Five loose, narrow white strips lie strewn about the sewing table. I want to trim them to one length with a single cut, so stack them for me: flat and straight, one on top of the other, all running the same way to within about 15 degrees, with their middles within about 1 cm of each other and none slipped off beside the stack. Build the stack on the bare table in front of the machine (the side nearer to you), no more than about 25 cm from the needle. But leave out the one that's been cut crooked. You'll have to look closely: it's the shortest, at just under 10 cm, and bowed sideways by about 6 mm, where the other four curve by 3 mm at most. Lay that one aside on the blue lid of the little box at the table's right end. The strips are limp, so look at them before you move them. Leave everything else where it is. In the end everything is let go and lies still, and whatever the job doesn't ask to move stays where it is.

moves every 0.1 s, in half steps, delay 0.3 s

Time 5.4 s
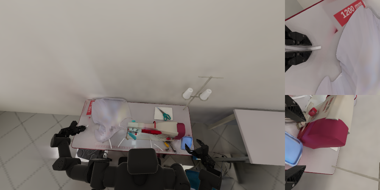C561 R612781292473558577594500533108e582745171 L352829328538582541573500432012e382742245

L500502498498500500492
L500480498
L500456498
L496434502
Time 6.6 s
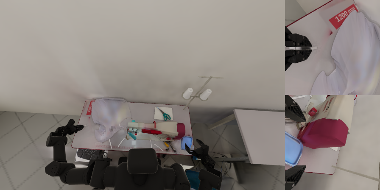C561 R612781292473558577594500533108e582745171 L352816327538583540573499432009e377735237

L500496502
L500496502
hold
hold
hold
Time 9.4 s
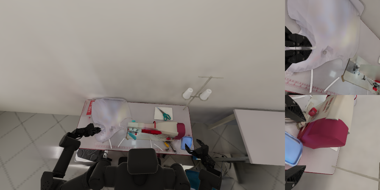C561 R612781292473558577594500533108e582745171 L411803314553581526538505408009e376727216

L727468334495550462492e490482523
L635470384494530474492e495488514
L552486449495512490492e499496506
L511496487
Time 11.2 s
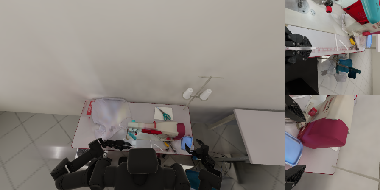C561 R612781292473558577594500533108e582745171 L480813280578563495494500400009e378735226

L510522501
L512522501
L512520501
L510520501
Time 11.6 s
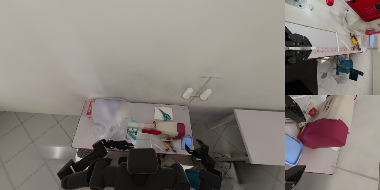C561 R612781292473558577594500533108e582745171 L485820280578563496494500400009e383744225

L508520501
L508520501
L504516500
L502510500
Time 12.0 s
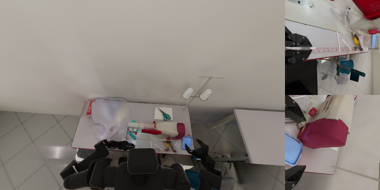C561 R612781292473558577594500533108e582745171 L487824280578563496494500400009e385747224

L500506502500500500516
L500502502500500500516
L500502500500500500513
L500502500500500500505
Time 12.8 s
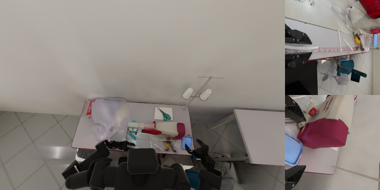C561 R612781292473558577594500533108e582745171 L488826280578563496494500400024e386749224

L500484502
L500470502
L480458502502500500506
L462456499500500500506
L454456500500500500510
L454456500500500500507
L454458500500500502510
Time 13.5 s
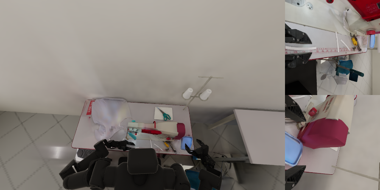C561 R612781292473558577594500533108e582745171 L485820280578562496495500400026e383745225

L454458500500500502507
L474474498500502500505
L492494497
L500500496
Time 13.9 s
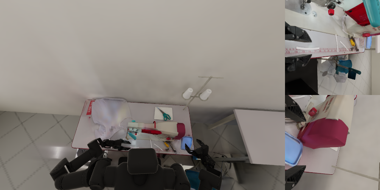C561 R612781292473558577594500533108e582745171 L476811281578562496495500400037e376733226

hold
hold
hold
hold
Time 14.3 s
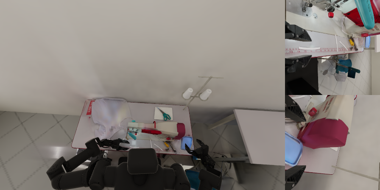C561 R612781292473558577594500533108e582745171 L474809281578562496494500400040e374728227

L504500502500494498500e501502492
L515502513501478490500e509516469
L522504524502458482500e521530436
L508510529502442480500e534532405
L476520530500428482500e544524384
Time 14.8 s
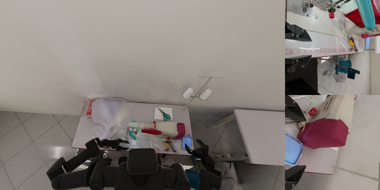C561 R612781292473558577594500533108e582745171 L474809281578562497496500400040e374728227

L438532523497418488500e554506373
L402542506494418497500e558488375
L385542488492426505500e557474389
L392536475491442509500e547468414
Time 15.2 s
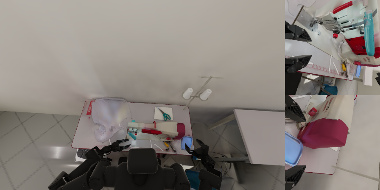C561 R612781292473558577594500533108e582745171 L473811290578550539544501410040e382733206

L428522476495464506500e530476449
L471508490498486502500e512490481
L494502497
hold
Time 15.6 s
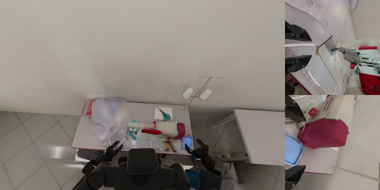C561 R612781292473558577594500533108e582745171 L452818288550554568580500440040e392730186

hold
hold
hold
R494504497500498500500e498496496
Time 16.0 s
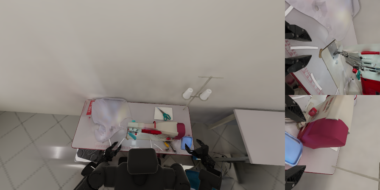C561 R612781292473558577594500533108e582745171 L450819287548554569582500443040e393728184

R477516486500492498500e495482482
R455530470498486496500e487462467
R436542451496482498500e482446457
R419542439496478500500e478432454
R410538427496478502500e476424454
R411530423498478502500e476420458
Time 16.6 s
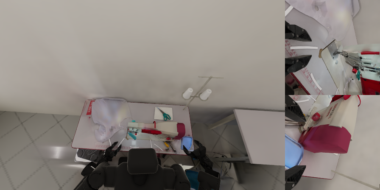C561 R605784289469559575592498540108e580740166 L450819287547554569582500443040e393728184

R418520429498482504500e479426468
R435514441499488506500e484440477
R459506461498492504500e489462487
R484504481e496484494
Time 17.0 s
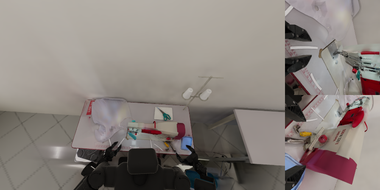C561 R587789276457558569584497555108e576726158 L450819287547554569582500443040e393728184

R498502494
hold
hold
hold
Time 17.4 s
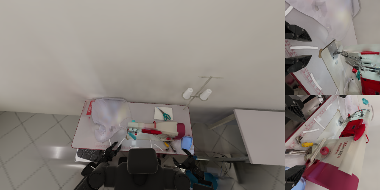C561 R581790270452558566581500558108e574719155 L450819287547554569582500443040e393728184

R492506501e496506500
R472520504500496504500e496522504
R447538512501490510500e497546512
R418554523501484512500e496568522
R390560531501478514500e495584533
R363560538501470516500e494594543
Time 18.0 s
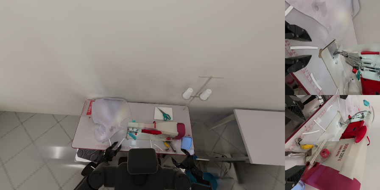C561 R577793270450557565580501561108e573722156 L450819287547554569582500443040e393728184

R343558541501464514500e495600555
R329548542503460512500e493598565
R323536539505454510500e492594573
R324528531506450505500e491588579
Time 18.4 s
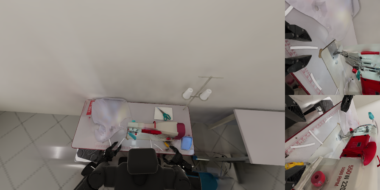C561 R557805274436554556569507572108e572736162 L450819287547554569582500443040e393728184

R335518524510452499500e491578581
R353512514510454497500e492564577
R376508504510458495500e494552573
R404506502509464491500e495540563
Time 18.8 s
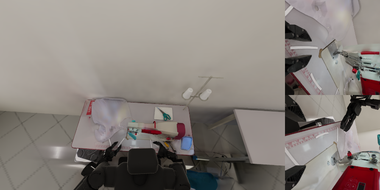C561 R518816280418550529538508592108e570756177 L450819287547554569582500443040e393728184

R432504500507472493500e496528549
R460500501506484496500e499516530
R486502501502494498500e501506512
hold
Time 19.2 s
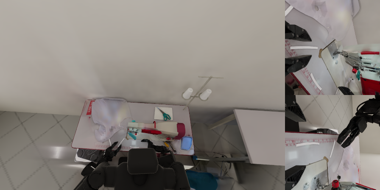C561 R495818281416553509511501599108e569766190 L450819287547554569582500443040e393728184

hold
hold
hold
R492508503500500500460
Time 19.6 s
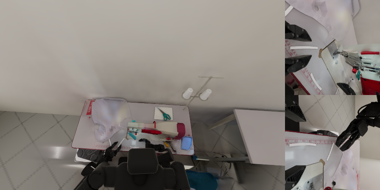C561 R491819281416554505506500600108e568768194 L450819287547554569582500443040e393728184

R482516503500502500460
R476516504500502500460e524504520
R478514504500500500460e536504525
R484520501500498500460
R482522502500500500468
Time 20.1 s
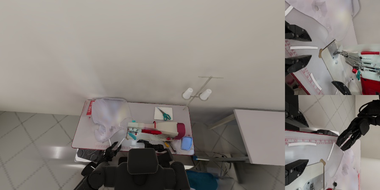C561 R489821281416554506507500600078e568768195 L450819287547554569582500443040e393728184

R486516501500500500482e522502518
R490510503500500500488e530502522
R496518500500498498493
R494516499500500500495
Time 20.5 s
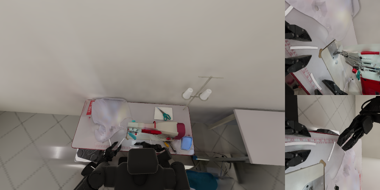C561 R487824282416554506507500600036e572769198 L450819287547554569582500443040e393728184

R496512500
R496506500e519500514
R496504500e523498516
R500506498502498500476
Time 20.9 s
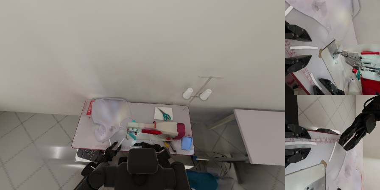C561 R485828282416554506507500600025e576770201 L450819287547554569582500443040e393728184

R500504500500498500476
R502504500500500498485
R502504500500502498492
R502504500500500498492
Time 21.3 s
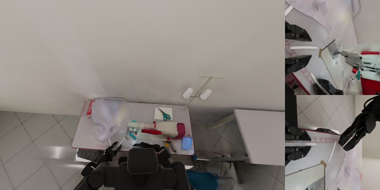C561 R484828282416553506507499600015e578770203 L450819287547554569582500443040e393728184

R502504498500500500492
R502492498
R502480498
R500468502
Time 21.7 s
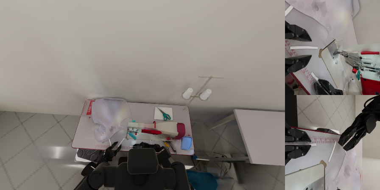C561 R484828282416553506507499600009e578770203 L450819287547554569582500443040e393728184

R500468504
R506470498
R509472491e522490494
R511474489e523488492
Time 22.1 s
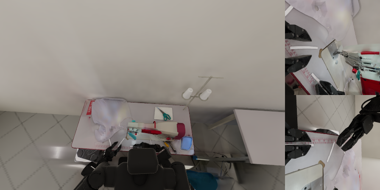C561 R485824282416554506507500600009e579769202 L450819287547554569582500443040e393728184

R509472487
R503480492
R505480494
R509474489
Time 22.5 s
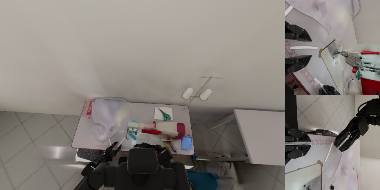C561 R487820280416554506507500600009e582767200 L450819287547554569582500443040e393728184

R511472487
R511472487
R507480493
R502490498
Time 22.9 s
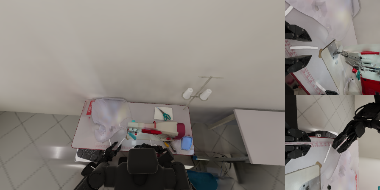C561 R488816278416554506507500600009e584765198 L450819287547554569582500443040e393728184

R500494502
R498494502
R498494502
R498496502
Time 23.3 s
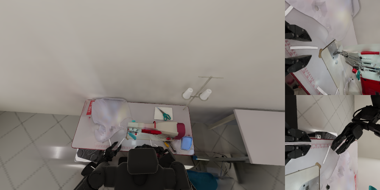C561 R489813276416554506507500600009e585764196 L450819287547554569582500443040e393728184

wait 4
R504498502498502500492e500498498
R514498505496510502492e503492486
R531498505495518506492e507480469
R549500504491526509492e512468453
R571502508489536509492e515456443
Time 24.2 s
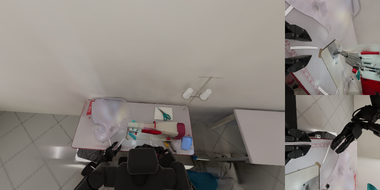C561 R490812277416553508509500600009e585763195 L450819287547554569582500443040e393728184

R593500508489544509492e519442434
R619502506489548507492e522428430
R641502504486552503492e524416430
R663500502486556499492e525406434
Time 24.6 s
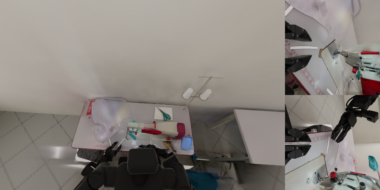C561 R501811280415547524531507595009e588756186 L450819287547554569582500443040e393728184

R678494497488558497492e525394440
R692488492489560493492e526386448
R697480485489558487492e527380460
R693472482489552485492e526378472
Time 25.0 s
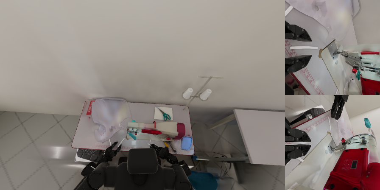C561 R531809283429547553566516573009e592739173 L450819287547554569582500443040e393728184

R685462480491548485492e525382484
R675456481493546483492e522386494
R655454481493540483492e520394504
R631454483493532485492e519406512
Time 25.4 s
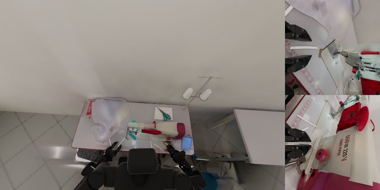C561 R572803283461555574592514538009e597716165 L450819287547554569582500443040e393728184

R609458489495528486492e515420517
R586464493495522488492e513436517
R558474493495514492492e509454513
R532484495498506494492e505472510
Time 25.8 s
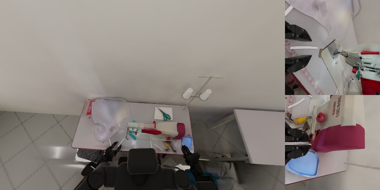C561 R604793280491560579600505508009e601697166 L450819287547554569582500443040e393728184

R510496497e502488504
hold
hold
hold
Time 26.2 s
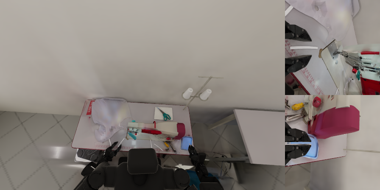C561 R615788279502562578600499498009e603688168 L450819287547554569582500443040e393728184

hold
R499508508
R500516518
R500522520
R500520518
R501520516
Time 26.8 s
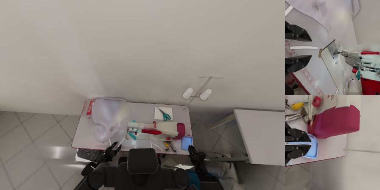C561 R615789280502562578600499499009e604689169 L450819287547554569582500443040e393728184

R502522518
R502524520
R499522516
R501522514
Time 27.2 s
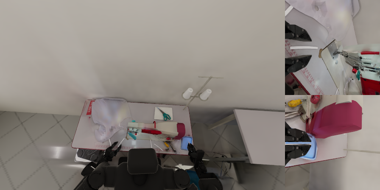C561 R615793284502562579600499499009e608694172 L450819287547554569582500443040e393728184

R501524516
R501526516
R499522514
R499522512
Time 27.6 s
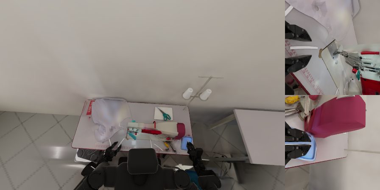C561 R616797288502562579600499499009e611698175 L450819287547554569582500443040e393728184

R501524510
R501522506
R501518506
R498518504
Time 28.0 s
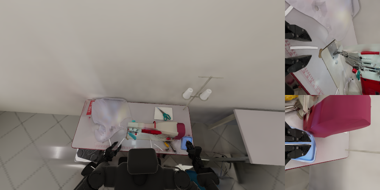C561 R616802291502562578600499499009e614702178 L450819287547554569582500443040e393728184

R498518502
R500518500
R500518498
R500514498
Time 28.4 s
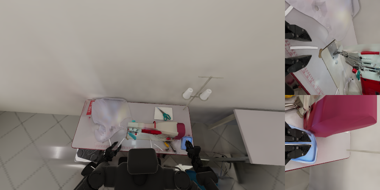C561 R616805292502562578600499499009e616705180 L450819287547554569582500443040e393728184

R500510500
R500506500500500500516
R500504500500500500516
R500502500500500500513
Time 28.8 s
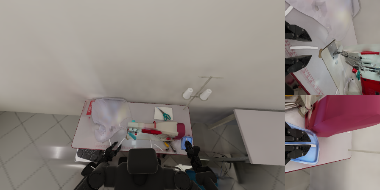C561 R616808292502562578600499499009e616707181 L450819287547554569582500443040e393728184

R500500500500500500505
hold
hold
hold
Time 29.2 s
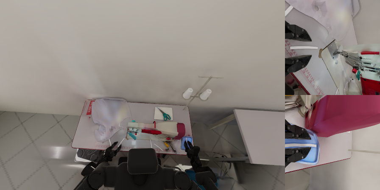C561 R616809292501562578600500498022e616707181 L450819287547554569582500443040e393728184

hold
R500488500
R500476500
R502478498
R501482488500500500509
R500484478500500500509
R502484476500500500506
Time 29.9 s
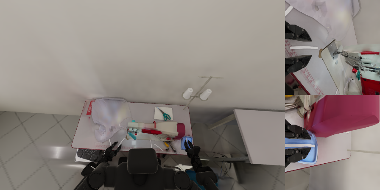C561 R616806292501562579600500499023e616706180 L450819287547554569582500443040e393728184

R502484478500502500510
R502482478500502500509
R500482478500500500507
R501490486
